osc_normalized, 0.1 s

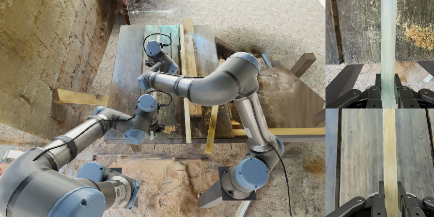R 700 69 75, 42 -2 -91, -5 -100 0, 18. L 238 88 76, 1 0 -100, -4 -100 0, 18. Camera -175 25 1043, 50 1 -86, -1 -100 -1

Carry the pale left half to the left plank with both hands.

[0.002, 0.037, 0.001, -0.003, -0.001, 0.005, 1.00, -0.001, 0.033, -0.001, 0.000, 0.000, 0.000, 1.00]
